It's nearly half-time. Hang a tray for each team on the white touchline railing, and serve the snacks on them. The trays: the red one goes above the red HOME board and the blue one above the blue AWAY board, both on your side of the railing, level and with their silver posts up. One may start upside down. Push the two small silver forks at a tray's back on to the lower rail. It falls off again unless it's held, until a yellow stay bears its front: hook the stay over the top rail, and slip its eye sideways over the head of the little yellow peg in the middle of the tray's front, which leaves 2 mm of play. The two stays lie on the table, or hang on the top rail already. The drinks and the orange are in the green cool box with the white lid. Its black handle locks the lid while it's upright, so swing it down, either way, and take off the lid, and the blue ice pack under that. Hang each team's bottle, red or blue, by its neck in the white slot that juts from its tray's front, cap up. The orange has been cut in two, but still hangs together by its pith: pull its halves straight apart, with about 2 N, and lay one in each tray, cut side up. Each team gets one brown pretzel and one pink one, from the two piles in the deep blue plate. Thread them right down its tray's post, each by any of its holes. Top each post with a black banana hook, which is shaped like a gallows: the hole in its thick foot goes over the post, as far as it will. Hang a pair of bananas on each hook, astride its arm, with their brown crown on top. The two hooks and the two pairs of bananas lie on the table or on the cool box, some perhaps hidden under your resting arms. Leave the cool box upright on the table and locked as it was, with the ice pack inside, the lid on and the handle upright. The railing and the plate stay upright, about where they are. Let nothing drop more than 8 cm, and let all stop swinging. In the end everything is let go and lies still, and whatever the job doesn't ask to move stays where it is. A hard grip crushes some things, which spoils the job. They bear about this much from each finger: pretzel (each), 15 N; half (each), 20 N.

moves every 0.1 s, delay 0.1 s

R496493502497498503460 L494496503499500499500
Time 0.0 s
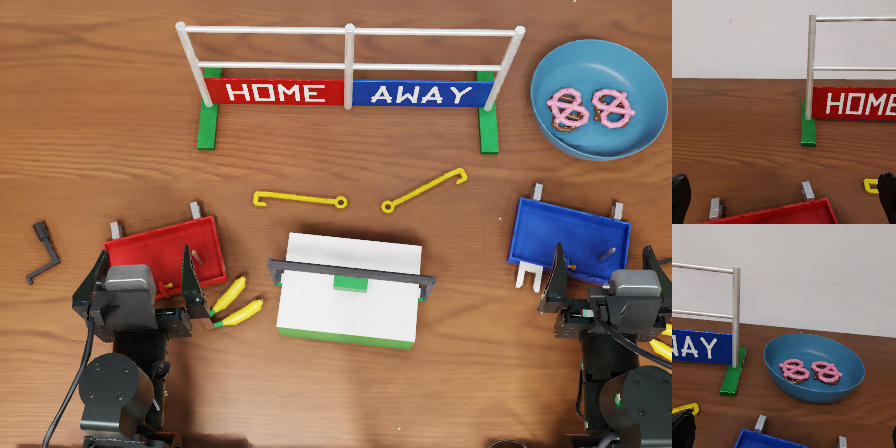C570 R574677309510506599599487491091 L444681310493512599600502507090

R492485503493497506460 L487493506497499498500
R489479505490496511461 L493484509499507497500
R486470506492496515479 L506471511503516497500
R485472509491496518490 L514461510506523497500
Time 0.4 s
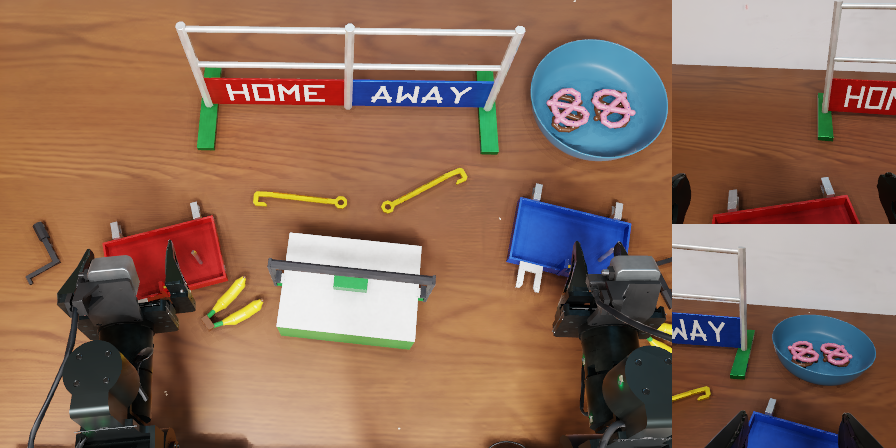C570 R573677310507519598599491494036 L438682312490516598599500511090

R484475510490496519500 L518463509506526497500
R483476512489497519500 L517464506507528498500
R482477513489498519500 L517464504507529499500
R481478516489499519500 L525467499507531502500
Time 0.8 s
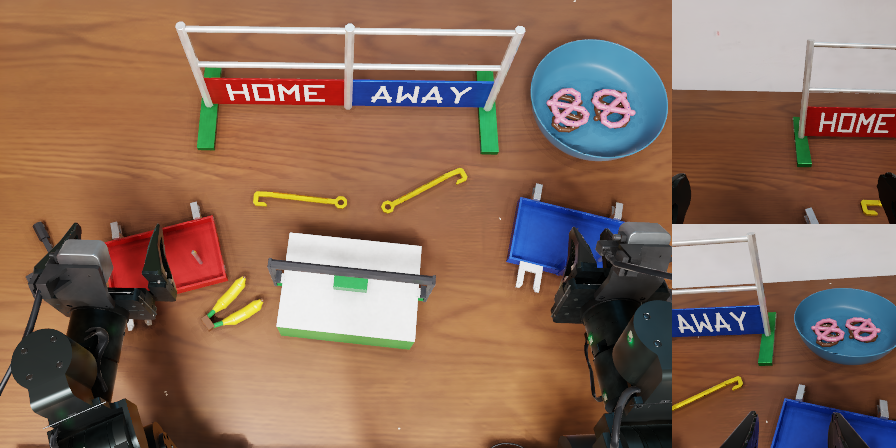C570 R569673312501537593600507496031 L438673315506511599600495494090

R482479517489500519500 L534469494509532504500
R481480518488501519500 L530476493508525504500
R480481519488502518500 L520483495505516503500
R479483521488503518500 L510487497503509502500
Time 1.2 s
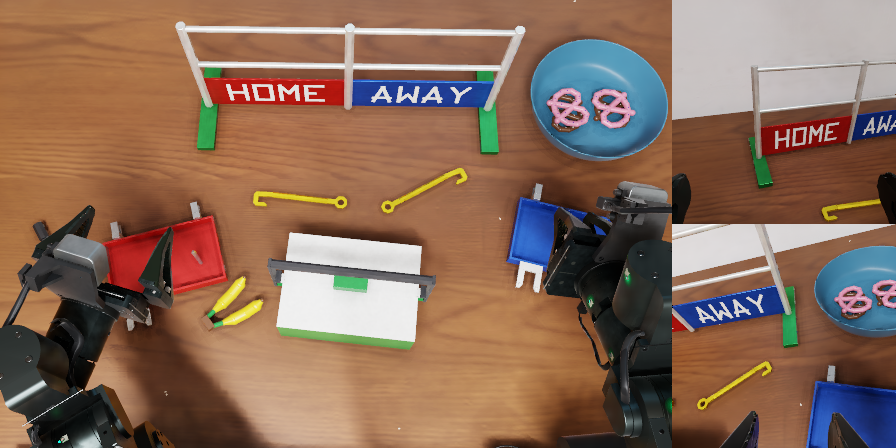C570 R564671317494553584597523492031 L444667315531505595595497470090

R479485521487504517500 L505487499503505502500
R479487522487505516500 L502487500503503502500
R478489523487505516500 L501487501503502502500
R478489524487506515500 L500490501502501502500
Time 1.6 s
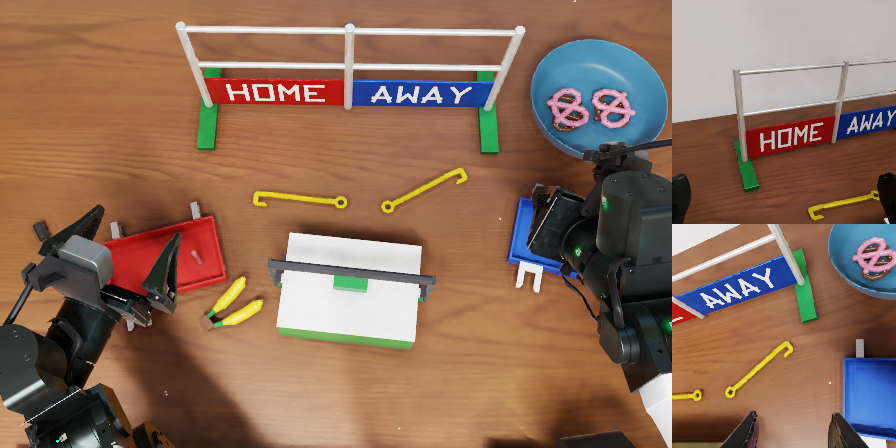C570 R559672323489569571593533482031 L446666314536504593593498464090

R477492524486507515500 L499495500
R475496525486508514500
R475498525486508513500
R474501524485509512500
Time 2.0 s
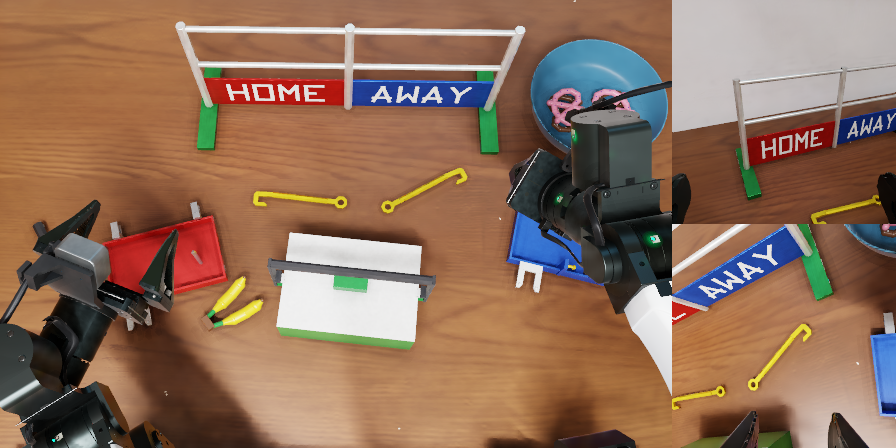C570 R553674330485581557586539468031 L446663314536503593593500464090

R474504524485510511500
R473507524485510510500
R474510523484511509500
R474513521484512508500
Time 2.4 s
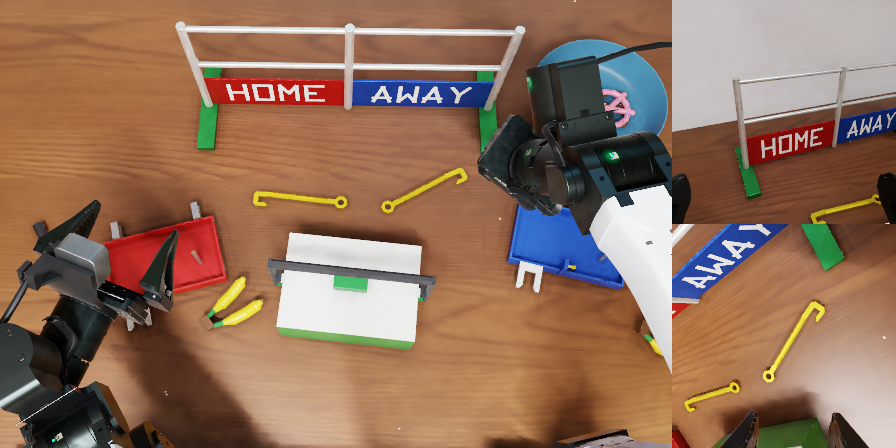C570 R546679336483590540579536451031 L446664314536503593593500464090

R473515521484512508500
R472518518484513506500
R472521516483514505500
R473524513482515504500
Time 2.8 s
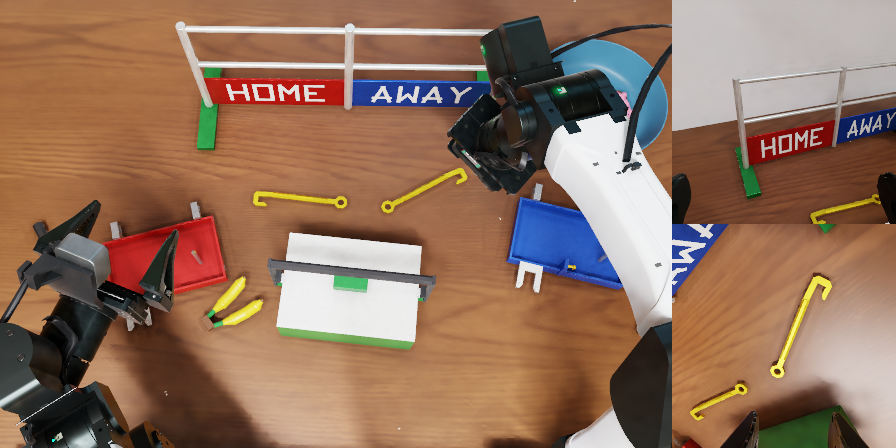C570 R539687341483596521571527435031 L446664314536503593593500464090

R473527512482516503500
R475528509483516502500
R477525506485514501500
R480521505488512501500
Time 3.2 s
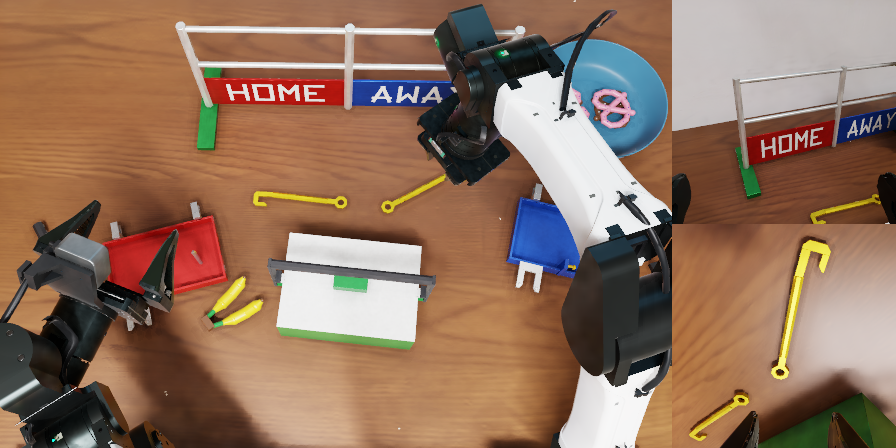C570 R532698343484599502561511421031 L446664314536503593593500464090

R484516506493510501500
R487514505496507501500
R489511504497505500500
R489510504498504500500
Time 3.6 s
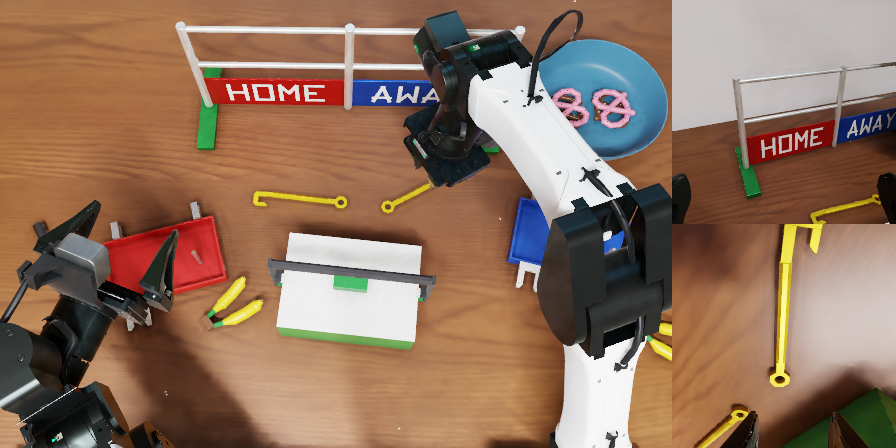C570 R529704343485599493553502415031 L446664314536503593593500464090

R490509505498503500500
R491508505
R491508505499502501500
R491508504
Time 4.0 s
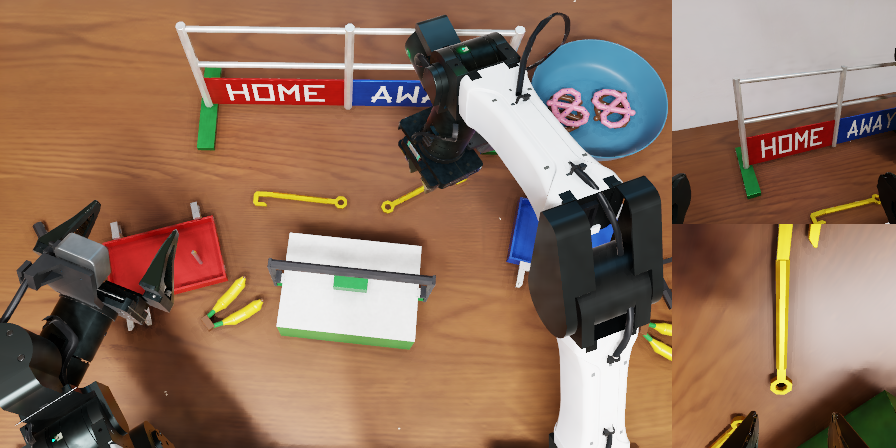C570 R528707343485599491551499414031 L446664314536503593593500464090

R491507504499501501500
R492505504
R493504504
R493501505
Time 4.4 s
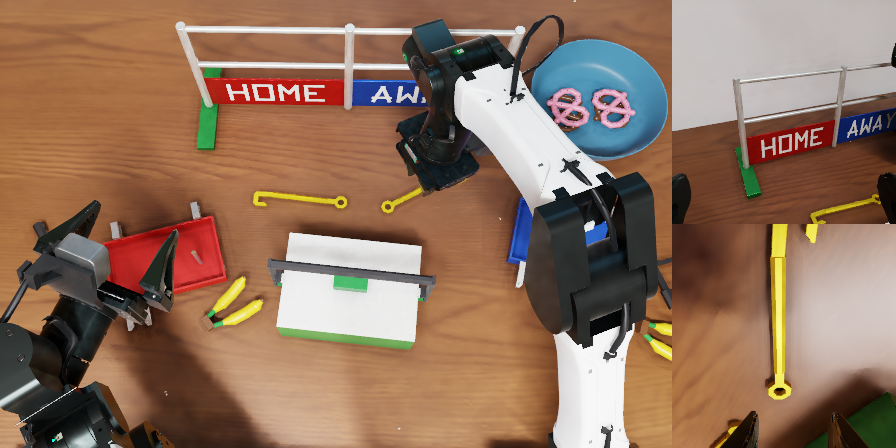C570 R528709343485598489550498413031 L446664314536503593593500464090

R493500505
R493500505
R495501504
R497501502
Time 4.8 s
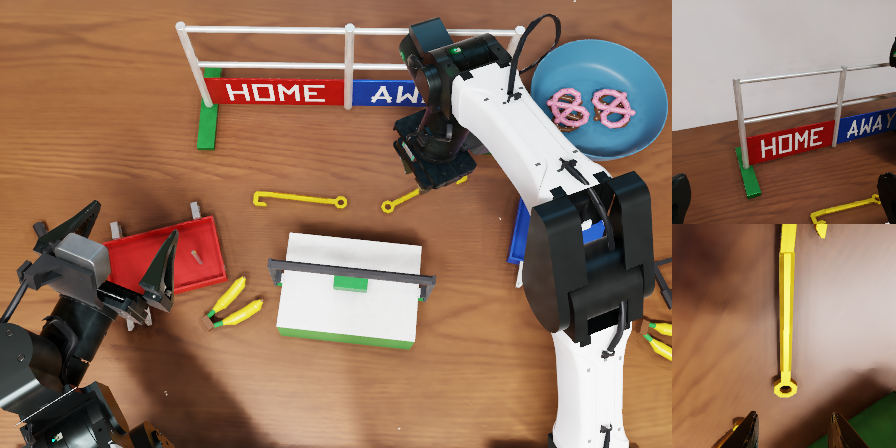C570 R526709344485598490550498413031 L446664314536503593593500464090

hold
hold
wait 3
R497511499
R495520498
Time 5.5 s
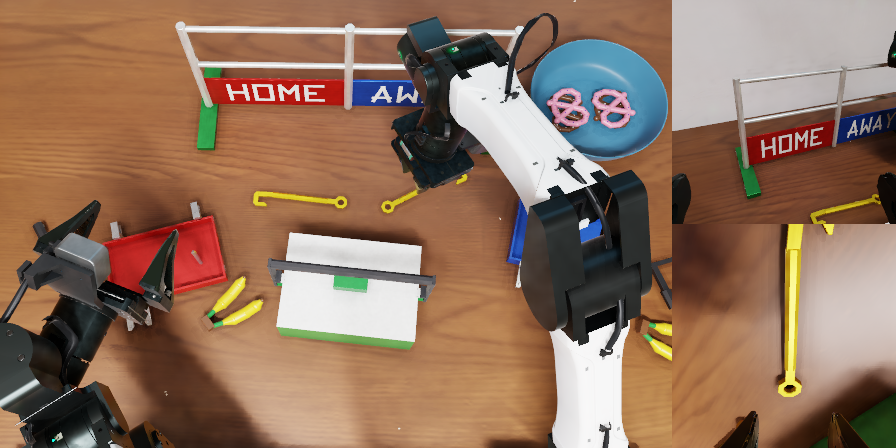C570 R526709344484598490550499413031 L446664314536503593593500464090

R496524495
R500527489496500498500
R501525489496500498500
R502521490497500498500
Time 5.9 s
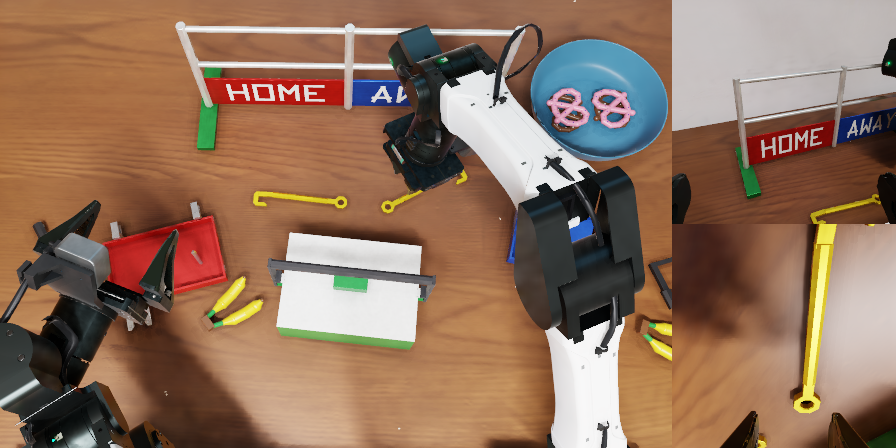C570 R523714345484598492550502413031 L446664314536503593593500464090

R503518490497500498500
R503517491497500498500
R503516491497500498500
R503517491497500498500
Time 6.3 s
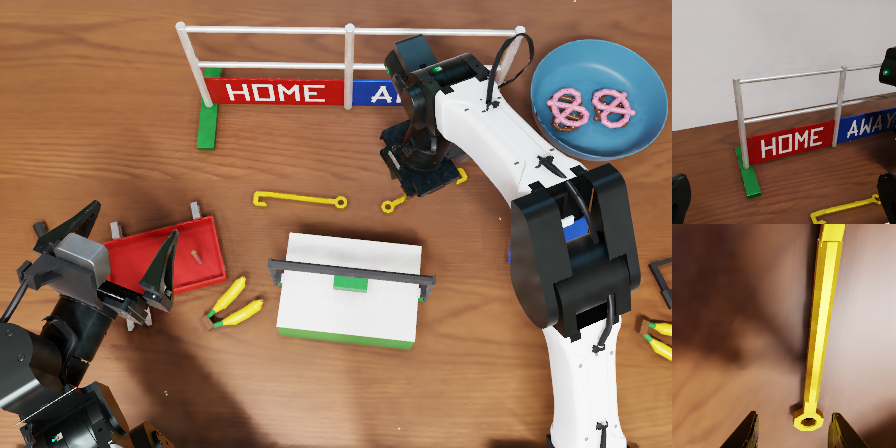C570 R522718345484598492550502413031 L446664314536503593593500464090

R503517490497500498500
R504516490497500498500
R505513490497500498500
R505510491497500498500
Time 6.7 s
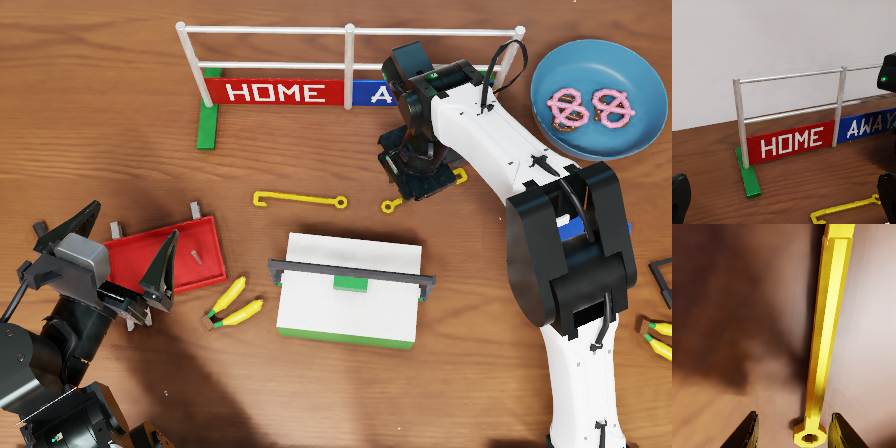C570 R522721345484598492550502414031 L446664314536503593593500464090

R505508492497500498500
R504508492497500499500
R504508492497500499500
R504507492497500499500
R504506494
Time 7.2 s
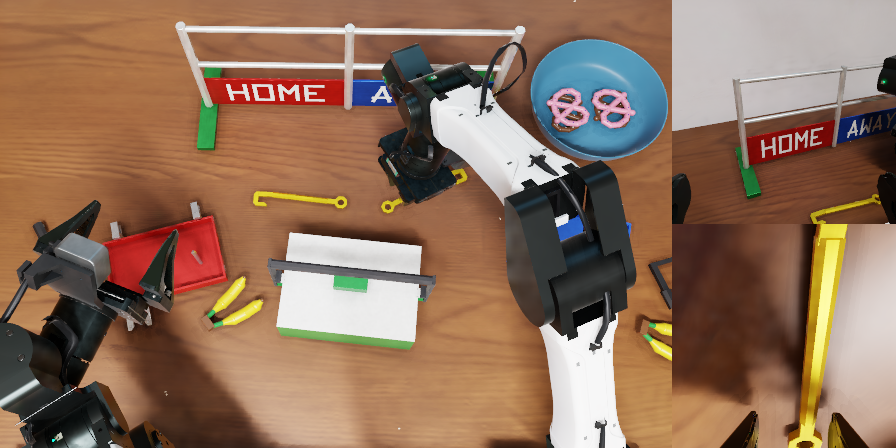C570 R522722344484598491550500414031 L446664314536503593593500464090

R503504497
R502502498
R502501499
hold
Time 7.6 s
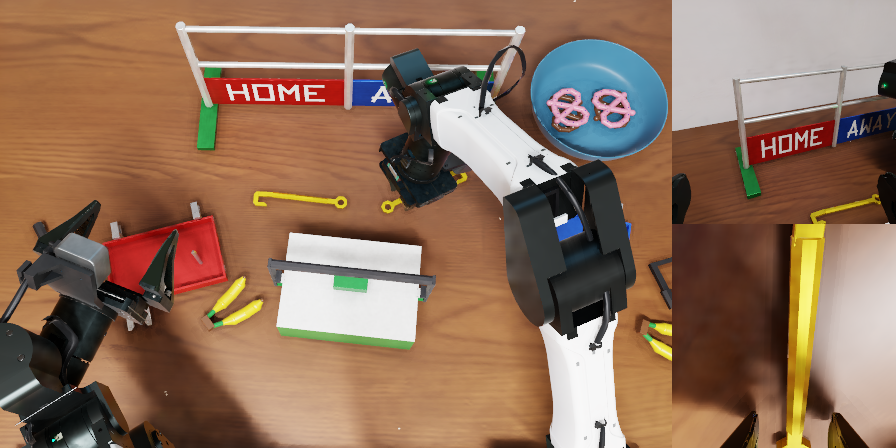C570 R523723343485598489550499414031 L446664314536503593593500464090

hold
hold
hold
R500500501501500500469
R500500501501500500469
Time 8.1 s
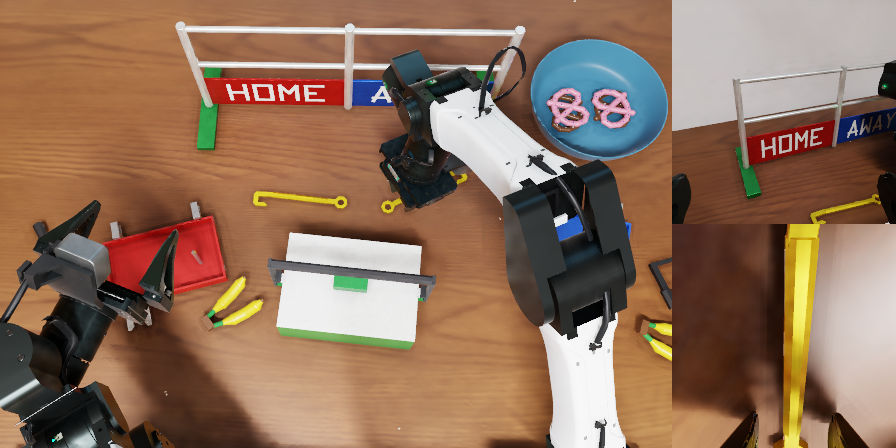C570 R523723342485598489550498414021 L446664314536503593593500464090

R500499500500500500491
R500499500500500500494
R500499500500500500494
R500499500500500500494
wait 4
R499485505503500501494 L506494505498504498460
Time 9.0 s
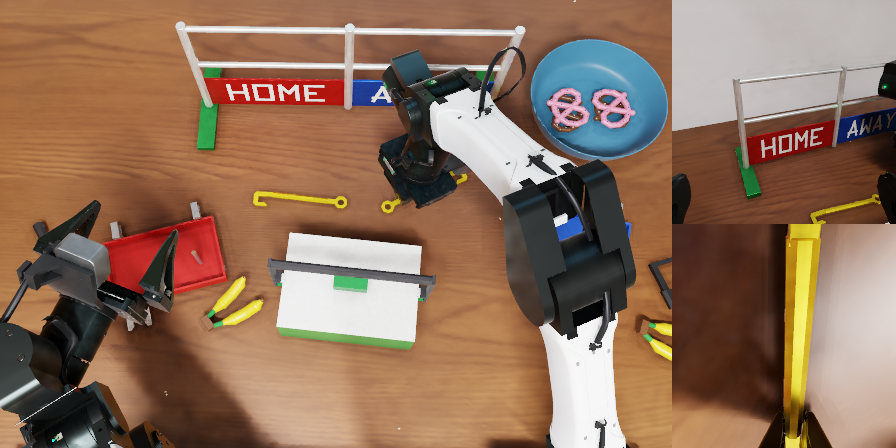C570 R523723342485598489550498414008 L446664314536503593593500464090

R498470510505500503494 L512487510495508497460
R497467511506500503494 L512486510495508497462
R495461509507497506494 L516487511493510496479
R495457504508495509494 L519489512490512493490
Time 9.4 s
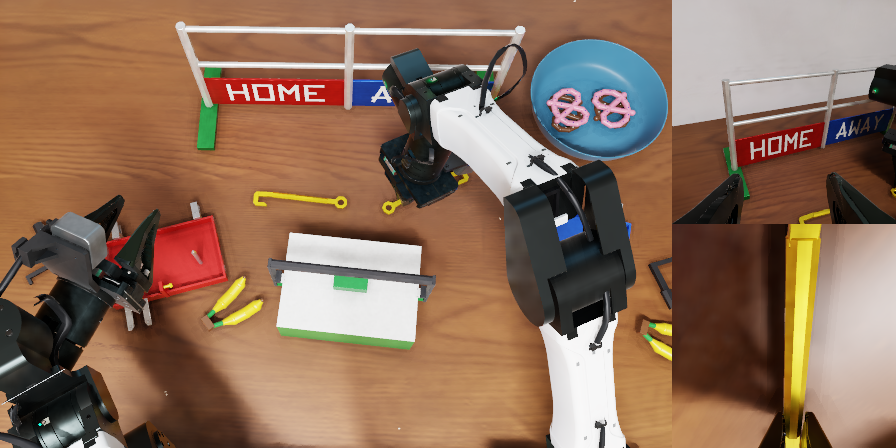C570 R523722342485598488550497414008 L448660317541508591591494459036

R490455505511491513494 L522489514488515492500
R487457505512489516494 L525488514488516492500
R486463504513487517494 L527489513487516491500
R486467502513486518494 L529488513487517491500
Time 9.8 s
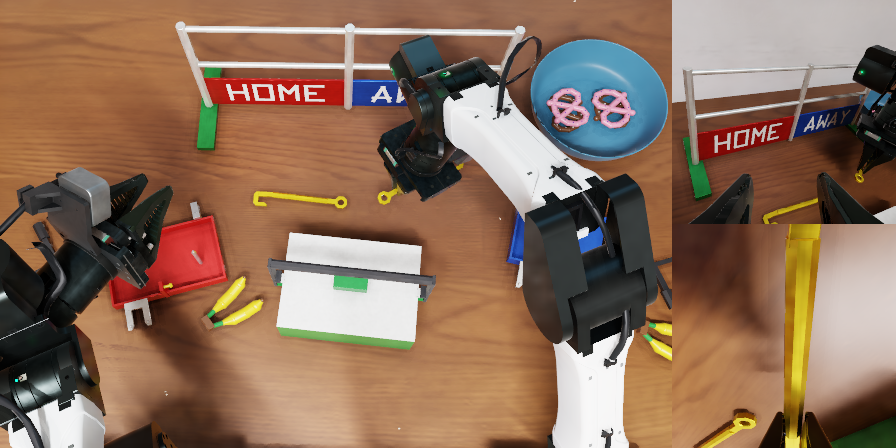C570 R520713342475597494556510418008 L454658323554518582584478450031

R486466501514485518494 L529489512487516491500
R486464501514485517494 L530490512487516491500
R486462500515485517494 L531492512486516491500
R486462500516485517494 L532491511486517491500
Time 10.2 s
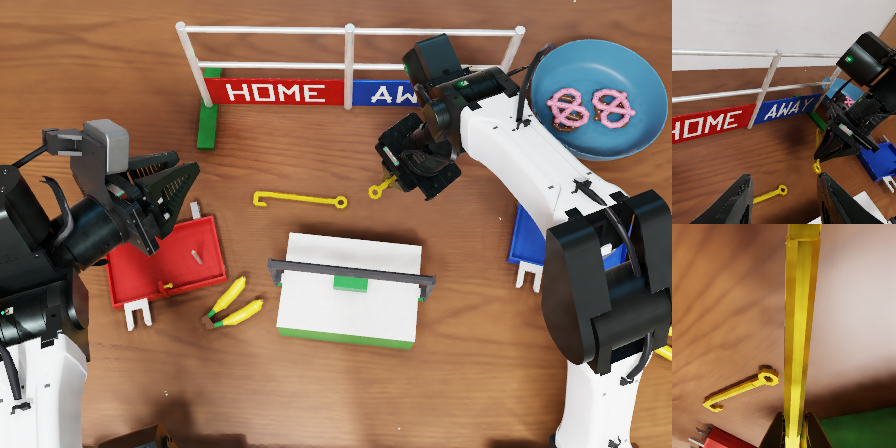C570 R516707343460592501563528428008 L461657329567526569573460444031

R487462499517485516494 L533492511486517491500
R488462498517484516494 L533493510486516491500
R489461496517484516494 L535494509485516491500
R490461495518484515494 L536495509485516492500
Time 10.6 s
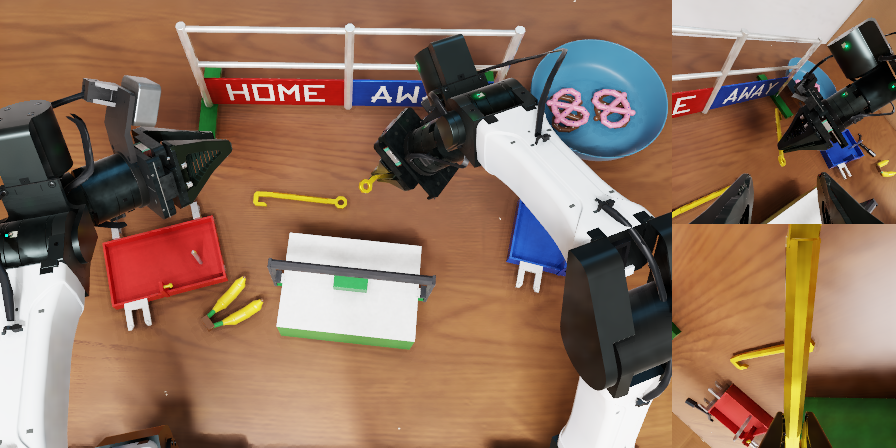C570 R512700342446584507566547442008 L470657334579532552560444444031

R490461494519485515494 L537497509484516492500
R491460493519485515494 L538498508484515492500
R492460491519484514494 L541502504483515492500
R493461491519484514494 L543505500482515492500
